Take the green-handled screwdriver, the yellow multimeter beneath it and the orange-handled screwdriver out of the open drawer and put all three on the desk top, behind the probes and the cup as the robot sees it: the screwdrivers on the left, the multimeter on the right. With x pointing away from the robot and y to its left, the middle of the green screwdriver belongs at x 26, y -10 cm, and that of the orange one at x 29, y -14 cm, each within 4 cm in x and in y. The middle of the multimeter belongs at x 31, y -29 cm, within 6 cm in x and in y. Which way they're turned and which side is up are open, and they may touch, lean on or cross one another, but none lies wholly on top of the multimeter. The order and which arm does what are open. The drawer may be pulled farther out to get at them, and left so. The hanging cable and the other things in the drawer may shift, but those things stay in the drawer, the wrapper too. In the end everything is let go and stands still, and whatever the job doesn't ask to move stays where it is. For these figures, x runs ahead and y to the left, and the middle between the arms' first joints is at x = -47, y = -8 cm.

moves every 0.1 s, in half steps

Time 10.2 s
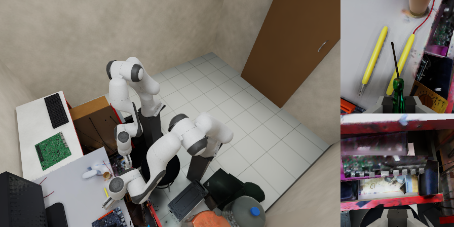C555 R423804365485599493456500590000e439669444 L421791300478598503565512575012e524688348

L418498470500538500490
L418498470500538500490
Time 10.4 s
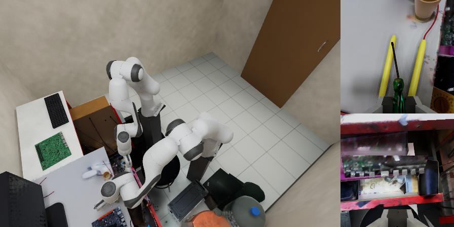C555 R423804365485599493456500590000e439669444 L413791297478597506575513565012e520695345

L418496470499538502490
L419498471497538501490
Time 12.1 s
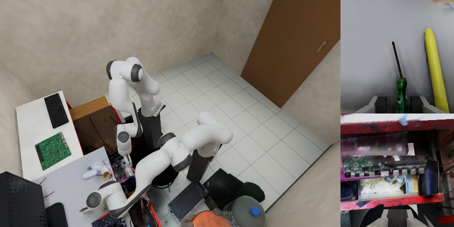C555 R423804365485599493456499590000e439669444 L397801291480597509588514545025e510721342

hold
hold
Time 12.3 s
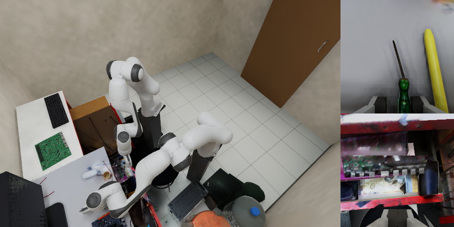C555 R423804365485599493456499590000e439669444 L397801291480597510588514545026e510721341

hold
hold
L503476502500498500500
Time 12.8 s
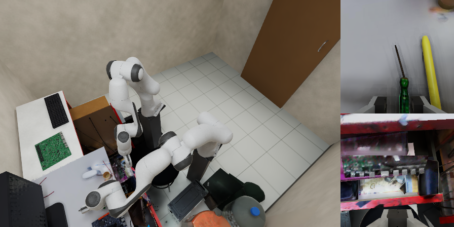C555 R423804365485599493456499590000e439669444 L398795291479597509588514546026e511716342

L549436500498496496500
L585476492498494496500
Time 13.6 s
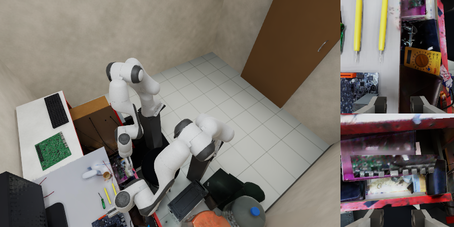C555 R426804360486599493458501591038e439670441 L440792286483598504584512552026e534685342

R544508414502506497540 L618508489498496499500
R547508402502506497533 L616506488498496499500
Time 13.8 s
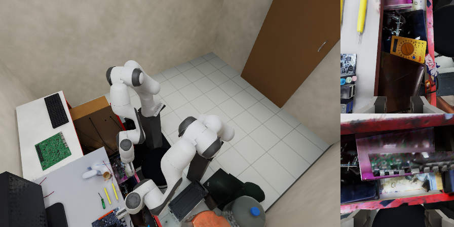C555 R431805350487599493459501591067e439674436 L452793284484599504584512553026e539680343

R545510406503506495519 L613506489496496500500
R542510406503508495500 L605522490496494500500
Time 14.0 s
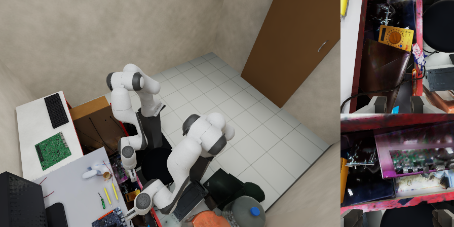C555 R435806341489599495462501592076e440678430 L464794282484599502583512555026e544677344

R546508404503508495500 L598536491497494498500
R548510405502506497500 L558568494
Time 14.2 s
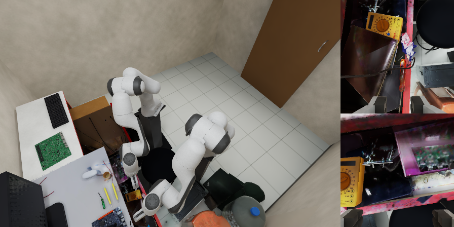C555 R440807331490599496464500593076e441684425 L473799282485599501582512556026e546676343

R546508404502506497500 L525590494
R535506422502506497500 L494592499e485554445
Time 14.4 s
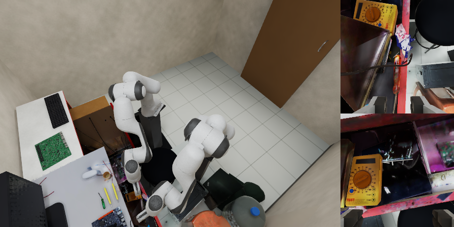C555 R445808322491600496466500594076e442689420 L475810282485599501582512556026e545680338

R528506440502504497500 L490576496e487550454
R514502471 L493528493
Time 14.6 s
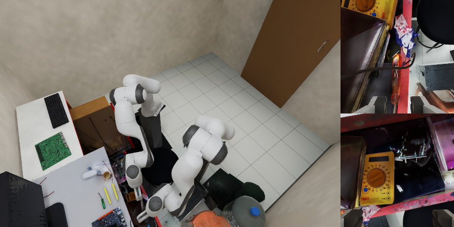C555 R447808316492600497467500595076e443693417 L474816281485599501582512556026e543685334

R505500492 L498502496
L498492499
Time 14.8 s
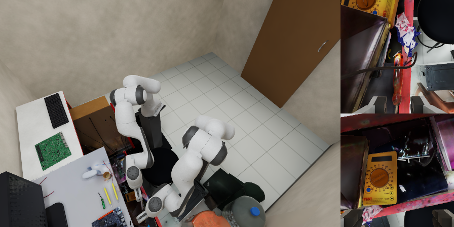C555 R447808316492600497468500595076e443694417 L474816281485599501582512556026e543686334

L502496501
hold
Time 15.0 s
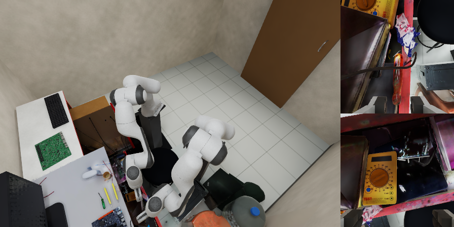C555 R447808316492600497468500595076e443694417 L474816281485599501582512556026e543685334

hold
hold
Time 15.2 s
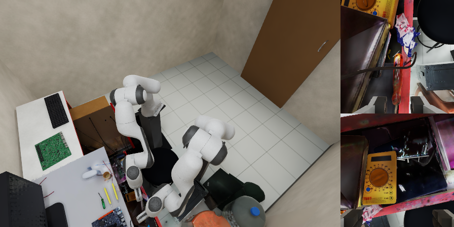C555 R447808316492600497468500595076e443693417 L474816281485599501582512556026e543685334

hold
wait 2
R496522500 L496520500500504500500
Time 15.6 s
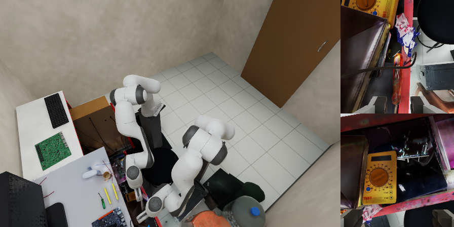C555 R447808316492600497468500595076e443694417 L474816281485599501582512556026e543686334

R494544499 L490540501500508500500
R494556499 L488550500502508501500
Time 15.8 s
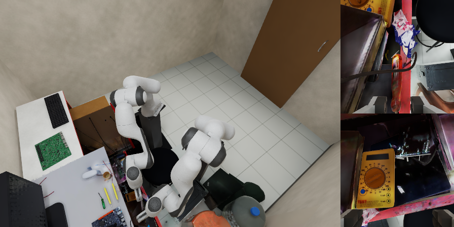C555 R447814317492600497468500595076e442696415 L473821282485599501584512554026e542688332

R496548495 L490544496499506502500
R498530496 L493530496
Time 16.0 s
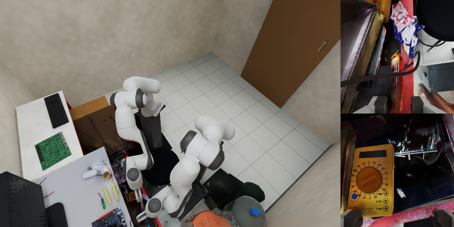C555 R446818317492600497467500595076e442699414 L472825282485599501585512552026e540692330

R500524496 L492528497
R499520497 L493522500e501520484
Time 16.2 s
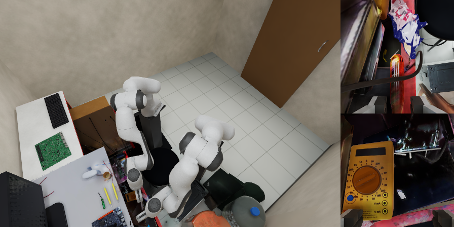C555 R446820317492600497467500595076e442700413 L472828282485599501585513552026e540693329

R499514497 L498514496e507514485
R498510499 L500504496
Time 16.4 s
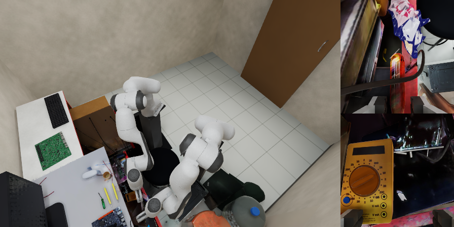C555 R446821317492600497467500595076e442701413 L472829282485599501585513552026e540695328

R498510499
R492510505500496500500 L494500501502500501473
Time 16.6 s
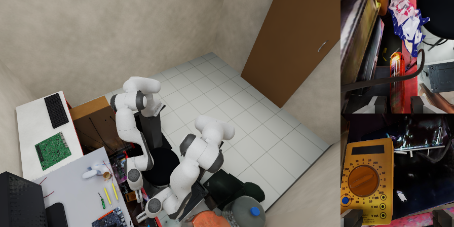C555 R446822317492600497467500594076e442701413 L472828282485599501585513552021e540695328

R488508511502492501500 L497502501502500501473
R479508522502488501500 L500502500503500499484
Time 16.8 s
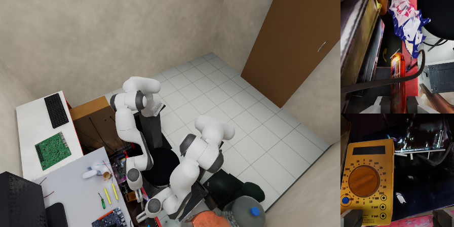C555 R445822317492600497463500593076e442701413 L472829282485599501585513552016e540695328

R476508530502486501500 L498500499500500500484
R474508533501484498500 L500500500500500500484
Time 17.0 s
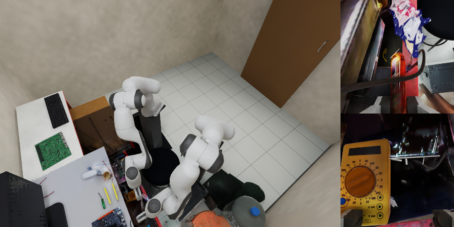C555 R443822320492600496458500591076e440699414 L471829281485599501585512552016e540695328

R475508532501484498500
R484508521502492501500
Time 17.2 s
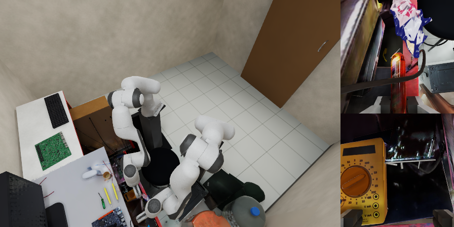C555 R440822322493600496454501589077e438698415 L471829282485599501585512552016e540695328

R488508519502492501500
R489506517502490501500
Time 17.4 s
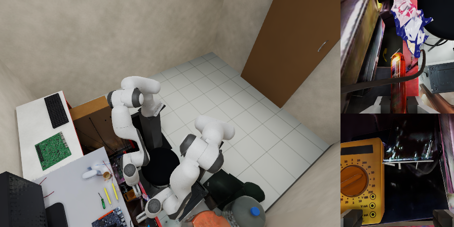C555 R439822323492600496451500587077e437697416 L471829282485599501585513552016e540695328

R486506522501490498500
R490506515
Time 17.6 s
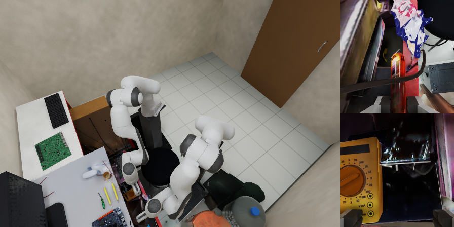C555 R438822325493600495449501586077e436696417 L471829282484599501585513552016e540695328

R497500508
R501494503
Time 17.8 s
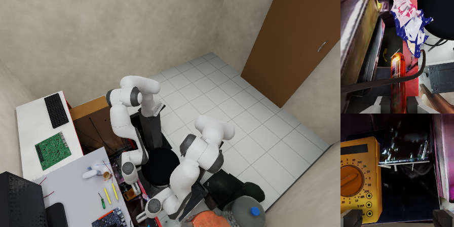C555 R438822326493600495448501586077e436696417 L471829282484599501585513552016e540695328

R501488503
R500484500
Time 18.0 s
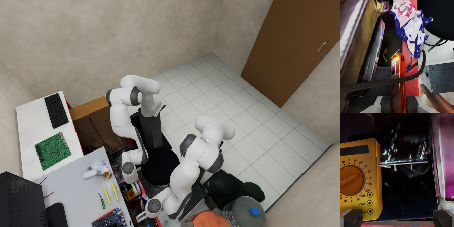C555 R438820326493600495448500586077e436695417 L471829282484599501585513552016e540695328

R502486501
R502494501
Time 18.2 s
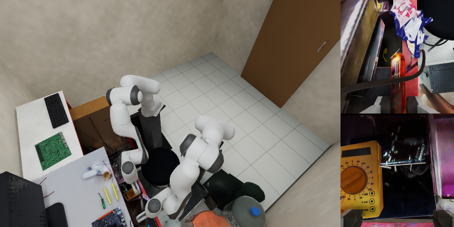C555 R438819326493600495448500586077e436694418 L471829282484599501585513552016e540695328

hold
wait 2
R502500485499500502500
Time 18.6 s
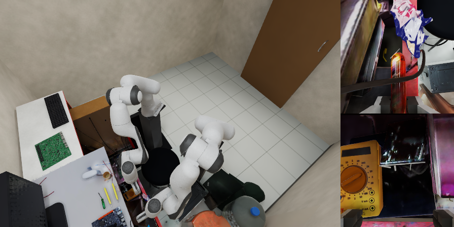C555 R438819325493600495448500586077e436695418 L471829282485599501585513552016e540695328

R506500468498498503500
R508502453499498506500
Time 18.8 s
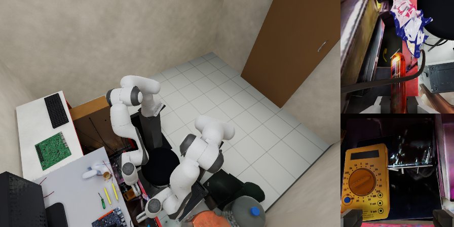C555 R439819322492600495447501585077e437696417 L471829282485599501585513552016e540695328

R506504452499498506500
R504502453499498506500
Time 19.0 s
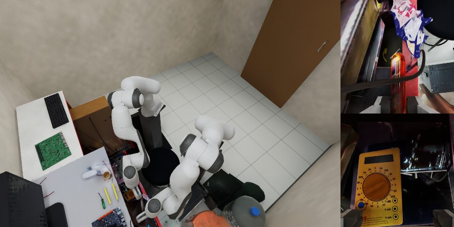C555 R440819317491599494447500585077e438699415 L471829282485599501585513552016e540695328

R502502456497498505500
R500506474
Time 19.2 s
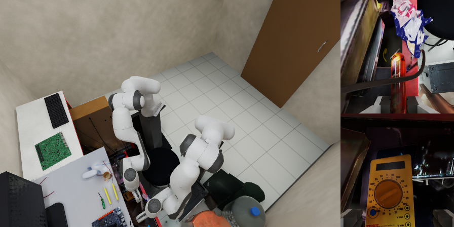C555 R440819313489599493446500584077e439701413 L471829282485599501585513552016e540695328

R500510493
R499516502
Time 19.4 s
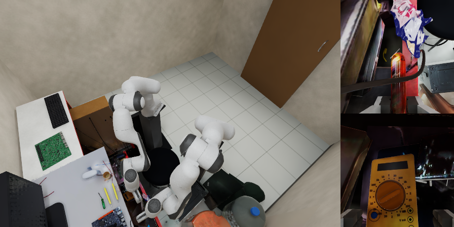C555 R440820313489599493446500584077e439703413 L471829282485599501585513552016e540695328

R498518499
R498524499
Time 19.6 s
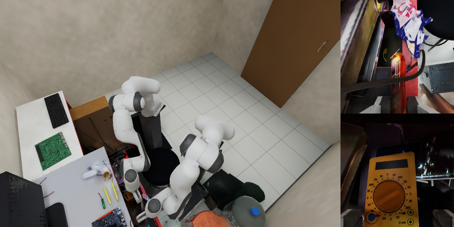C555 R440822313489599493446500584077e439704412 L472829282485599501585513552016e540695328

R497524501
R498514499499500502460
